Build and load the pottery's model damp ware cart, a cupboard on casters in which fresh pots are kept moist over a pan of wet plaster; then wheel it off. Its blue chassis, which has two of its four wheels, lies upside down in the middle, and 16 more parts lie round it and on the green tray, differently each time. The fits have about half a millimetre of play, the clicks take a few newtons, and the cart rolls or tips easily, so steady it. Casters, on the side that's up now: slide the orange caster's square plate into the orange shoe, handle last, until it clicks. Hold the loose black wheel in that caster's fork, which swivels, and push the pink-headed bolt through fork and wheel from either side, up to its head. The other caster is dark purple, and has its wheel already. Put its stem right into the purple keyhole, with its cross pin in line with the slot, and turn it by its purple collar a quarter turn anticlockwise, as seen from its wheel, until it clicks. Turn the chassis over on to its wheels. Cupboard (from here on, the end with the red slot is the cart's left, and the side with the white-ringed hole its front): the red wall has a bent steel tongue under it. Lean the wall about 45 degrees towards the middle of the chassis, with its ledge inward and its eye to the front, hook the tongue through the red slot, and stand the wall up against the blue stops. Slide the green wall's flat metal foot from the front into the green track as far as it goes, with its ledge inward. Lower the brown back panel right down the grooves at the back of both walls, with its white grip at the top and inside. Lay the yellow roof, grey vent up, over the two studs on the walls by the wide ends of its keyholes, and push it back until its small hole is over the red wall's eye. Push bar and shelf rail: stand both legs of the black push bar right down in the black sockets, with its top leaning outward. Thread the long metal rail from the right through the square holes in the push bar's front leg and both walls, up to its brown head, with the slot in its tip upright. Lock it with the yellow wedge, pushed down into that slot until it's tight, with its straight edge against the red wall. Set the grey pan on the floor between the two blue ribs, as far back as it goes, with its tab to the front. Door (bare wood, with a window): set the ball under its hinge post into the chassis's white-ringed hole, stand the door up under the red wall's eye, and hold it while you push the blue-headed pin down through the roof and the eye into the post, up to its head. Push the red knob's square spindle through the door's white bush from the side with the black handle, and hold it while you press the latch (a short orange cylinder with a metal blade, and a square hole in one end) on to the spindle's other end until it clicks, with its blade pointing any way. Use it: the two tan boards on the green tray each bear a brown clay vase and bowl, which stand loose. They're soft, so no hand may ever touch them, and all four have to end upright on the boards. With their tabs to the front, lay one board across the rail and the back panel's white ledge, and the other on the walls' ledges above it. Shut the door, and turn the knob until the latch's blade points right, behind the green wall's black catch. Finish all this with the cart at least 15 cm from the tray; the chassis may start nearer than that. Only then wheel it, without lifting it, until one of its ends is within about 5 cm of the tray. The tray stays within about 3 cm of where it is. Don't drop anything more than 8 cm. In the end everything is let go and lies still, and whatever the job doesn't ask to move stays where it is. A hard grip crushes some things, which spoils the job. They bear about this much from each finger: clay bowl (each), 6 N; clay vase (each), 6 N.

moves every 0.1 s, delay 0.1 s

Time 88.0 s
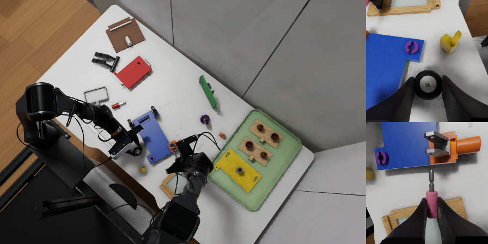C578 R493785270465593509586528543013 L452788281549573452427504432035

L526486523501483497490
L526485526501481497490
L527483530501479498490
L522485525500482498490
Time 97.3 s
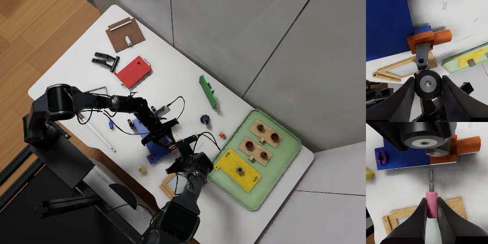C578 R493785270465593509586528543013 L487776286552567447583475549035

L499506498
L500508500
L500509500
L501508500
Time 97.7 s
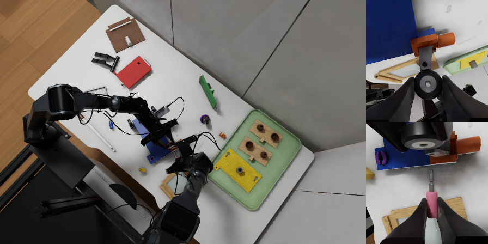C578 R493785270465593509586528543013 L486778286551568447584475549035

L501509501
L501509501
L501508501
L502509501
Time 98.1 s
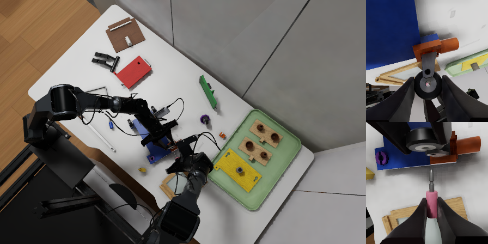C578 R493785270465593509586528543013 L486780285551568447584476549035

L502509501
L502509501
L501506501
L501504501
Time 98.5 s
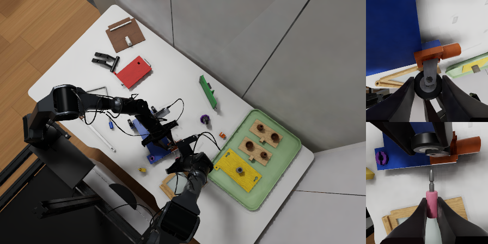C578 R493785270465593509586528543013 L486782286551568447584475549035

L501502501
L501502501
L501502501
L501502501
L501502501
L501502501
hold
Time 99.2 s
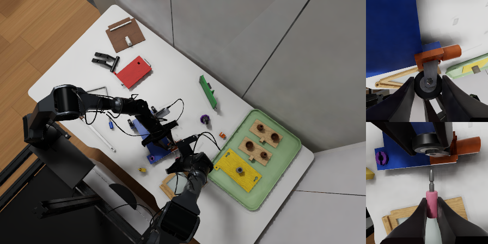C578 R493785270465593509586528543013 L486783286551568447584475549035

hold
hold
hold
hold
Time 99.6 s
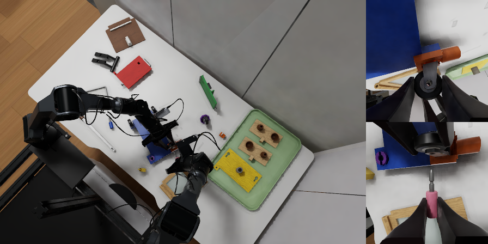C578 R493785270465593509586528543013 L486783286551568448584475549035

hold
L500500500500500501490
hold
hold
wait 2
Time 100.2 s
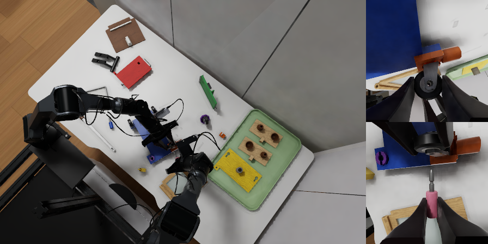C578 R493785270465593509586528543013 L486783286551569448584475549035

hold
hold
hold
R499500503 L501499501
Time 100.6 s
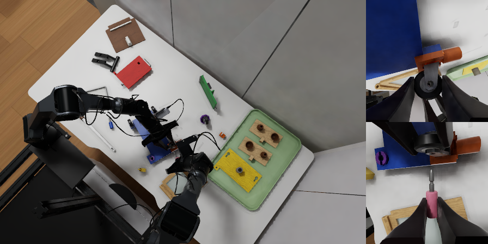C578 R493785270465593509586528543013 L486784286550569448584476549035

R498499506500499500490
R497499508 L501499502
R496499508
R496500506
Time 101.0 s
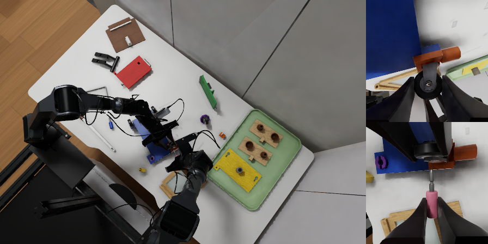C578 R493784272465593510586527544013 L486783286550569448584475549035

R496501504
R497501501
R498501499
R498501498
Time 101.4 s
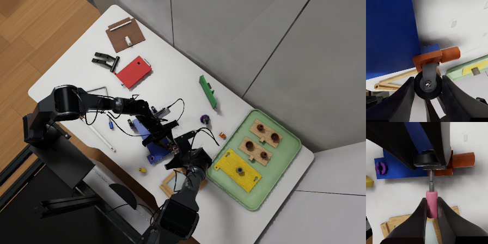C578 R492784274465593511586527544013 L487783286550569448584475549035

R498501498
R499501497
R499501497
R499501498
R499502498
R499502498
R499501497
R499501498
R499501498
R499501498
R499501498
R499501498
R499501498
R499501498
hold
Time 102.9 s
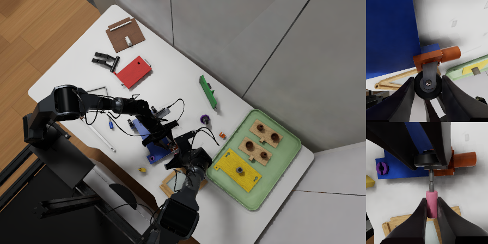C578 R492784274465593510586528544013 L486783286550569448584475548035

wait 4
R498501501499499500490
R497501504
R497501504499499499490
R498500506
R497500507
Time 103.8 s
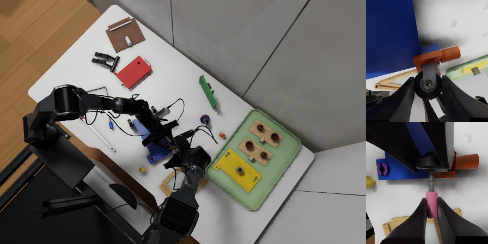C578 R491785274465593508585528544013 L486783286550569448584475549035

R497500507
R496500508
R496500508
R497500507
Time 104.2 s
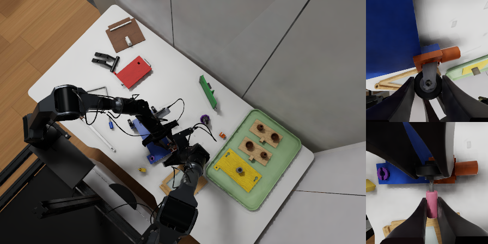C578 R490784277465593508585528544013 L486783286550569448584475549035

R497501506
R497500507
R497500506
R497499507502500500490 L500499497500501500490
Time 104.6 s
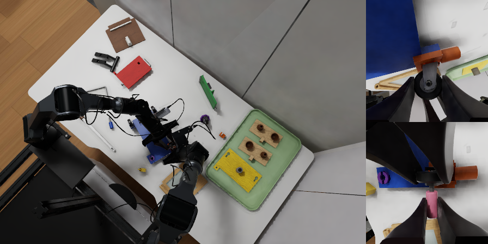C578 R489784278465594507585528544013 L486783286550569448584476549035

R497499507 L500499494499502500490
R498498507 L500498492
R498497509503501500490 L500497490
R498496509504501500490 L500497488499502499490
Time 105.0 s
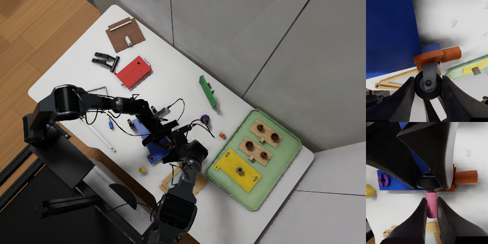C578 R489784279466594508585528545013 L486783286550569447584476548035

R498496510504502500490 L500496486499503499490
R498495512504502500490 L500496483499503499490
R498494512505502500490 L500496483499503499490
R498494511504502501490 L500496483499503499490
R498495511504501500490 L500496483499503499490
R499496510504501500490 L500496487
R499496508503502500490 L500497489499502499490
R500497507503502500490 L500498492499501500490
R500498506 L500498494
R501499504502501500490 L500499497500500500490
R501500502 L500500499
R501501500501501501490 L500501502500499500490
L500501502
L500501502
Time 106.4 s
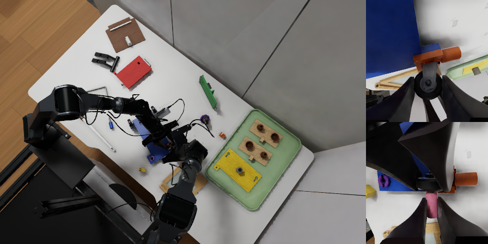C578 R488784279465594508585528546013 L486783286550569447584476548035

hold
hold
hold
hold
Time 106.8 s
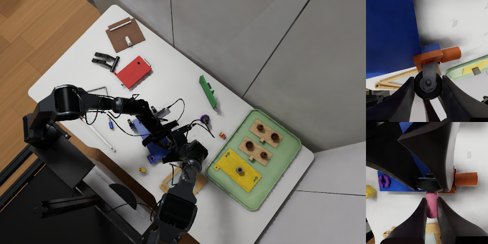C578 R488784279465593508585528545013 L486783286550569447584476548035

hold
hold
hold
R501500500500500499514 L499500500501500500514
R501500500500500499511 L499500500501500500511
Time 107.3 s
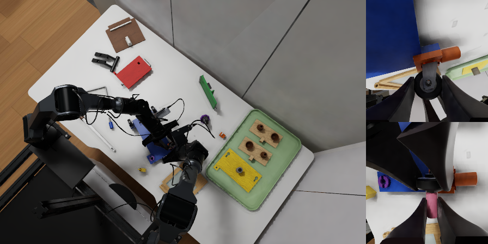C578 R489785279465593509585528545014 L486783286550569447584476549036

R501500500500500499508 L499500501501500500509
hold
hold
hold
hold
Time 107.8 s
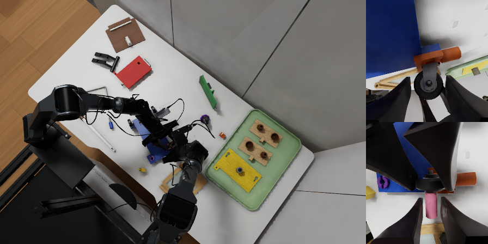C578 R489785280465593509585528545023 L486783286550569447584476549045

hold
hold
hold
hold
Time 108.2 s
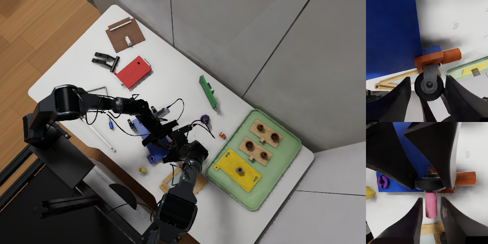C578 R489785280465593509585528544023 L486784286550569448584476549045

hold
hold
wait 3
R502493499 L496495504
R505486499 L492490508
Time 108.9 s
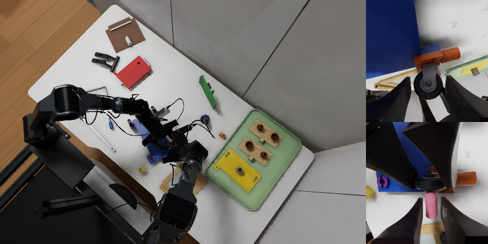C578 R489785280465593509585527544023 L486783286550569448584476549045

R511479504502501501538 L486484514500500500492
R517475510504502501538 L482480519499500501492
R524480521508504500524 L476479523498501502495
R527487529512505499505 L472480524497501504500
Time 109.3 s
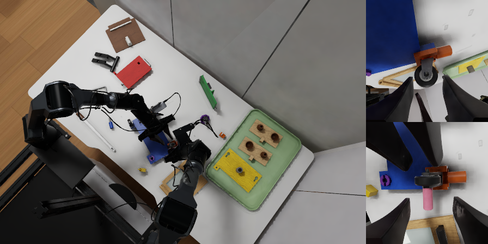C578 R492779281466593512586526544058 L482778292551569449583474549038

R524492529512505500500 L474485521497502504500
R526497532512506499500 L471488520497502505500
R530500534513507498500 L468490521496501505500
R533502535514507497500 L466490522496501506500
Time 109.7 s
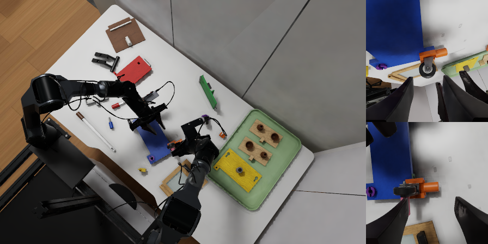C578 R499777289468592524588520543060 L474773301549570448584478549038

R535502534513507497500 L464494522496501507500
R536502532513508496500 L462498521496501507500
R537502530512508496500 L460501520496501508500
R535503526511508496500 L459506517496501507500
